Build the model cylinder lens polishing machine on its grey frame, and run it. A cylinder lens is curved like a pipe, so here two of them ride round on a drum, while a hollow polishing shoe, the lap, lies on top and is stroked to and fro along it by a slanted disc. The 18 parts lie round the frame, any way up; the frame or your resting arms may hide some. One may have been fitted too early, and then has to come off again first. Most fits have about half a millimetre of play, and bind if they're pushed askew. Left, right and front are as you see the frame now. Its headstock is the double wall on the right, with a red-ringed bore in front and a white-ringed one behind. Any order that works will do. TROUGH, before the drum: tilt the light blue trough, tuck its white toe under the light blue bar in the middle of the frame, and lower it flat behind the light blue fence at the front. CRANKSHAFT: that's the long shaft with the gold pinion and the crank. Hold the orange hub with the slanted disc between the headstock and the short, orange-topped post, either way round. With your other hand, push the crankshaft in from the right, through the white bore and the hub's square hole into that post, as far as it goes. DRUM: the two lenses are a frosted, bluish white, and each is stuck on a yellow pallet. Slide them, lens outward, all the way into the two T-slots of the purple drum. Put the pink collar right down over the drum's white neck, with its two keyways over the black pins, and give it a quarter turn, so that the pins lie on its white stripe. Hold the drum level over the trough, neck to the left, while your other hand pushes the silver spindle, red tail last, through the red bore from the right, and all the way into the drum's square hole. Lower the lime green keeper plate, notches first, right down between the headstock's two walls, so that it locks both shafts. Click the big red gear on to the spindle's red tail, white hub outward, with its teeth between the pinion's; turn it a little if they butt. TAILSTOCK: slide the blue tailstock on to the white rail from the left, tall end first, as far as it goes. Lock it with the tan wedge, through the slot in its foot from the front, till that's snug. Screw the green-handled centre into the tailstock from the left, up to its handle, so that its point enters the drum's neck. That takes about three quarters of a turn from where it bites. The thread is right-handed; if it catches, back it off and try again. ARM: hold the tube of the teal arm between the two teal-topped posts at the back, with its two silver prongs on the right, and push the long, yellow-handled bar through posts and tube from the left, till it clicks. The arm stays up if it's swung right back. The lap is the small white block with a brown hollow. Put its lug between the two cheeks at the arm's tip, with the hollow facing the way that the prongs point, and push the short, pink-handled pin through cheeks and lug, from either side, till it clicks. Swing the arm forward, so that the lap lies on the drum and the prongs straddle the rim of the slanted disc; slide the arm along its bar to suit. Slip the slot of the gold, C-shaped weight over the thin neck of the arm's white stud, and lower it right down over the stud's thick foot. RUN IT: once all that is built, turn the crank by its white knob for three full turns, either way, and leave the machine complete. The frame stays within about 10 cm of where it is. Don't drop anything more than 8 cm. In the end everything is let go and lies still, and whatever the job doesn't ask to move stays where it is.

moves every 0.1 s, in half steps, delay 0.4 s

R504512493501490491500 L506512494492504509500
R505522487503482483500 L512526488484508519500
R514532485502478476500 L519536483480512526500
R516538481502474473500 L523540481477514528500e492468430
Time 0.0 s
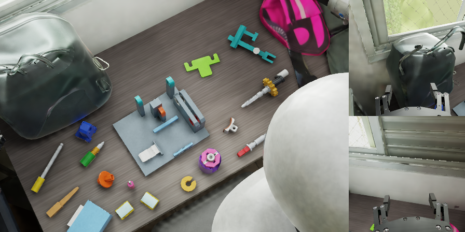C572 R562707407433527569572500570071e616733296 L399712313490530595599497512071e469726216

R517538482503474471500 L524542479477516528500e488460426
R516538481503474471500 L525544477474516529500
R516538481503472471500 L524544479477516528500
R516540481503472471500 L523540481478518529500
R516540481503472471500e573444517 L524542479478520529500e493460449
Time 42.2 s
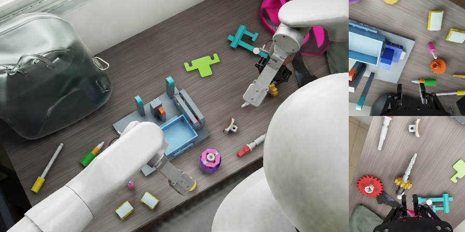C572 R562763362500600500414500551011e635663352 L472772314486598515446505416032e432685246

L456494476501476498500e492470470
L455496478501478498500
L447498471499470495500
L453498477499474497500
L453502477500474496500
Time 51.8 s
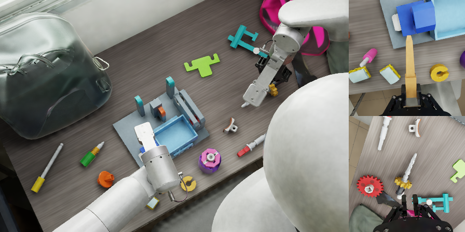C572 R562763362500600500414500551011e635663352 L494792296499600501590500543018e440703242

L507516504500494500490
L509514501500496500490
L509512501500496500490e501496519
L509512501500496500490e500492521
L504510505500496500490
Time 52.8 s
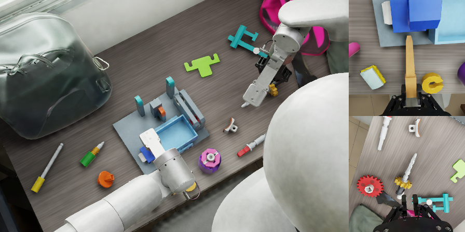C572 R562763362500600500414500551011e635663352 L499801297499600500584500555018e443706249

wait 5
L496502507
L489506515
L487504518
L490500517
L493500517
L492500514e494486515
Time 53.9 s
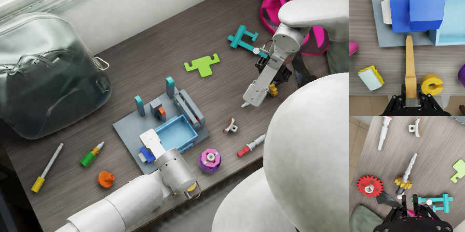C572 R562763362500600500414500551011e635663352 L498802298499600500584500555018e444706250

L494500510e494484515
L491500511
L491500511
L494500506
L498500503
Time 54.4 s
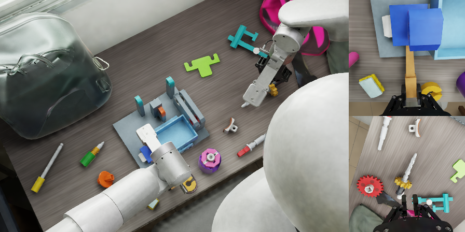C572 R562763362500600500414500551011e635663352 L497802301499600500584500555018e443705251

hold
hold
hold
L492500514
L483500525
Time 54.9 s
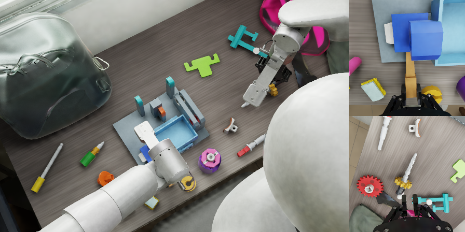C572 R562763362500600500414500551011e635663352 L496802302499600500583500555018e443704253

L479498532
L481498528
L487500522
L490500517
L492500514
L492500514
L491500511
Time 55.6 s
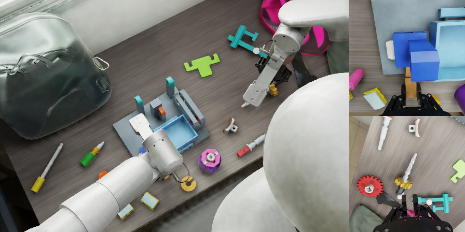C572 R562763362500600500414500551011e635663352 L492802308499600500584500555018e443703255

L493498508
L493498508
L491500511
L492500509
L493498508
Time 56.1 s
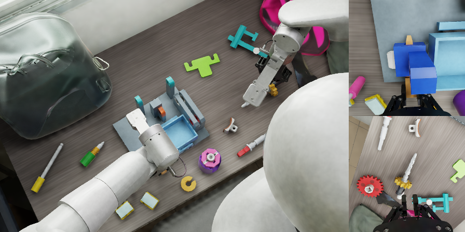C572 R562763362500600500414500551011e635663352 L490802311500600500584500555018e443703256

L494498506
L494498506
L496498507
L496498507
L494498506
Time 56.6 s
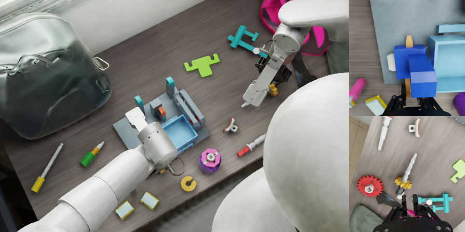C572 R562763362500600500414500551011e635663352 L490802312500600500584500555018e443703257

L494498506
L496498507
L497498505
L497498505
L497498505
L495498504
L497498505
L498500503500500500514
L500500500500500500509
L500500500500500500507
L509504489
L509504489
L509504489
L509504489
L509504489
L506504490
L504502493
L503500495
hold
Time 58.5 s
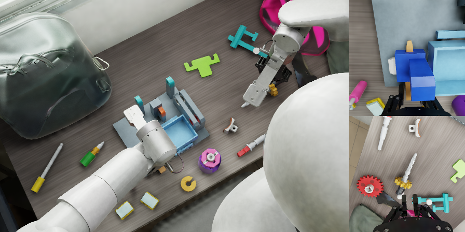C572 R562763362500600500414500551011e635663352 L489801313499600501583500555027e443703257

hold
hold
hold
R516516512494508506521 L500476500500500500534
R531530525488516512521 L501452498500500500534
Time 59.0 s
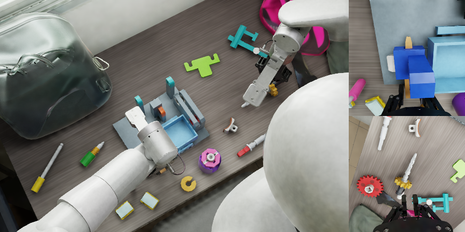C572 R562763362500600500414500551011e636664351 L490802312500600500584500555027e443702257

R549542535485526514514 L499454506501510503524
R552546538483528513500 L496468507501520505506
R539532525489520507500 L497482505501516505500
R537534524488518509500 L495486504501522505500
R538544527485522514500 L494488503499532509500
R539538525490520508500 L495490504500524507500
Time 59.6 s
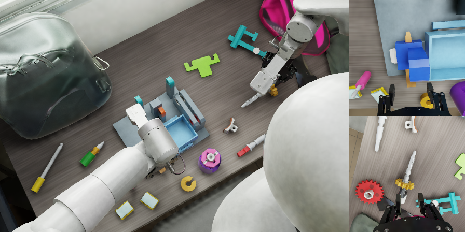C572 R569770368489599491422497562031e641665348 L490794311498600499587502549059e442700257

R534542517489518507500 L497490505500524507500
R530552520483522513500 L494488503499530509500e497472526
R529546517489518507500 L495488504500522507500e495470527
R519550507490514506500 L493488505500526507500
R504558500487516511500 L492488502499534509500
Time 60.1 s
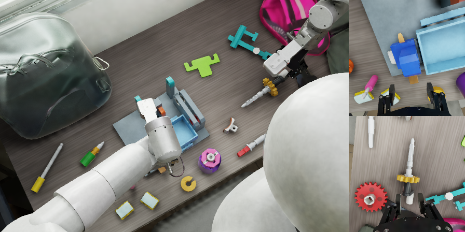C572 R575778374477596483433496574031e643668346 L488792311492600499595508530059e441697260

R510546499493512505500 L491486504500540512500
R509522493 L489486503500540512500e498466527
R502504497 L490486501498538511500e499460530
L486486504500540512500
L486488504500540512500
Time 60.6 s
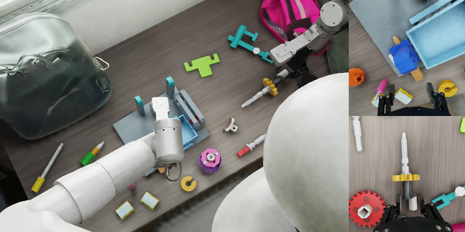C572 R579789377466592479445499583031e641672348 L486789311484599501599516502059e441691265

L488488500498538511500
L490488501498538511500e501464522
L487490502498540511500e500462523
L485488503500540512500
L486490501498538511500
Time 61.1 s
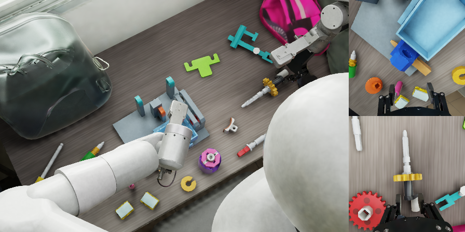C572 R579790377466592479445499583031e640673348 L483786311476597507591525468059e440685270

L487492499498538511500
L486492501498538511500e502464517
L486492496498538511500e504458521
L483490502500540512500
L485492498498540511500
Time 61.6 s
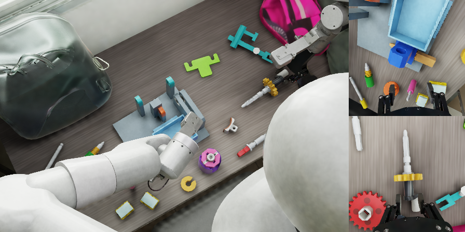C572 R579790377466592479445499583031e640673348 L480784311471594515572532438059e440678273

L485492498498538511500
L484492500497538512500
L484494500497538512500
L484494500500540512500
L485494498498540511500
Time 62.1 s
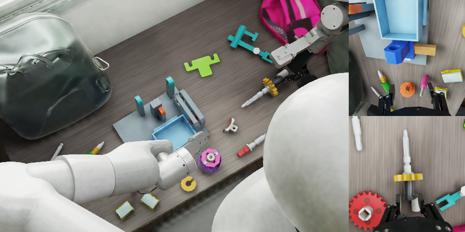C572 R579790377466592479445499583031e640673348 L477783310469592525543537417059e441670276

L483494497497538512500e496482495
L484494500500538512500e475506464
L491500492499520506500
L492502490497518505500
L491498499499528506500
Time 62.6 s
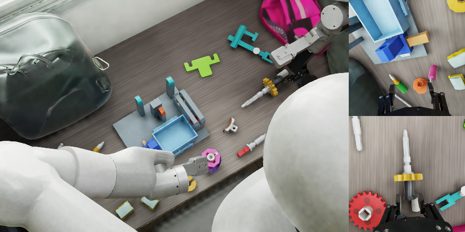C572 R579790377466592479445499583031e640673348 L473781311470589535506538408059e442663279

L488500493497520505500
L488500493499520506500
L489498498499528509500
L491502492497522505500
L496502495497508501500
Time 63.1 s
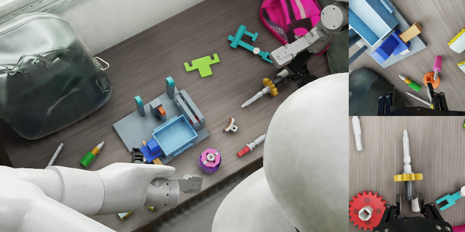C572 R579790377466592479445499583031e640673348 L470781309473588540484537408059e437665270

hold
hold
hold
L496498500501518503500
L489498498503534506500
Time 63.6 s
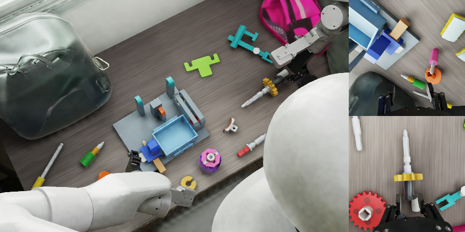C572 R579790377466592479445499583031e640673348 L468781309476587543469535412059e433666261

L480502491502534508500
L481504489500534507500
L481502493500536507500
L478502494499536509500
L477500496501536510500
L477500496502536508500e497498433
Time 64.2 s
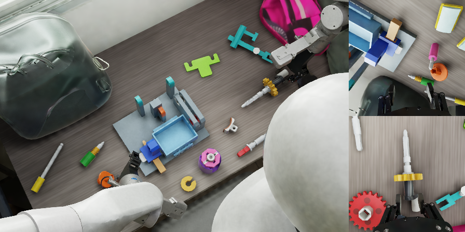C572 R579790377466592479445499583031e640673348 L467781309484585551445535424059e430667249

L477502496502538508500e500498440
L478502499502536508500
L478500499502536508500
L478500499502538508500e504500458
L476502498502538508500e504504461
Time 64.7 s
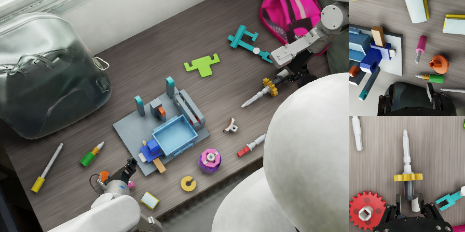C572 R579790377466592479445499583031e640673348 L464781308498584555419531449059e429667234

L478504499502536508500
L480504498502536508500
L480504498502538508500e504506481
L478504499502538508500e503512479
L478506499502536508500
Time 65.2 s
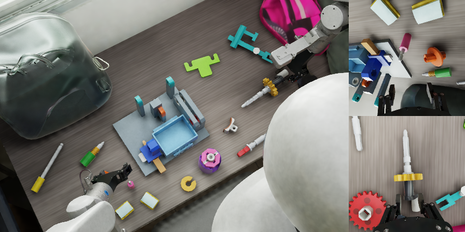C572 R579790377466592479445499583031e640673348 L460782307512583555405526481059e429666225

L480506498502538508500
L482506499502538508500
L480506498501538510500e501514498
L484506500501538510500e502520497
L482508499502536508500
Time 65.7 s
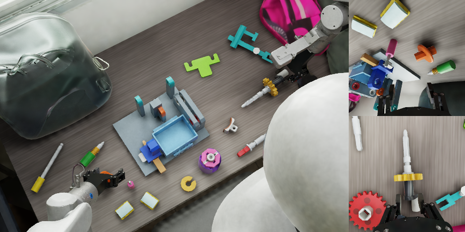C572 R579790377466592479445499583031e640673348 L456783306525583550403519516059e430667224

L485510498502538508500
L484510500502538508500
L485510498502538508500e499514518
L487510499502540508500e499516518
L488510500503538506500
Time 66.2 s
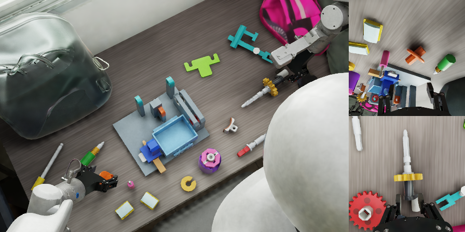C572 R579790377466592479445499583031e640673348 L453785305536585539416511552059e429669227

L490512501502538508500
L488514500502540508500
L490512501502540508500
L488514500502538508500
L493514500500538507500
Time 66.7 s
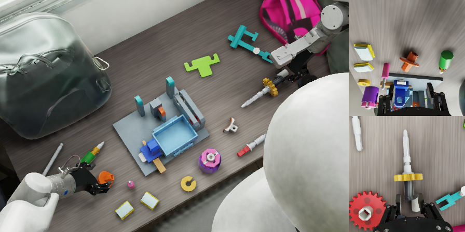C572 R579790377466592479445499583031e640673348 L450787304541587529436505576059e429671233

L494514499500536507500
L496510500501524505500
L498510499500518504500
L499512502500518504500
L499512502501520505500
